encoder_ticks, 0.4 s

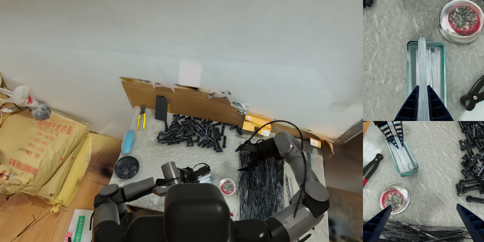R joints -46 -73 46 -65 59 -75 -6, 394 -311 172, 2 59 -81, 100 -4 0, 98. L joints -45 22 -61 -96 -141 -60 -95, 326 -103 67, 20 -50 -84, -93 -38 0, 12. Camera -12 15 1313, 49 -3 -87, -4 -100 2
1526,1216,2571,1303,2723,1193,1983,98,1534,2299,1356,955,446,1371,972,12

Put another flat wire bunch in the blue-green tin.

1526,1216,2571,1303,2723,1193,1983,98,1551,2296,1345,983,438,1400,985,0
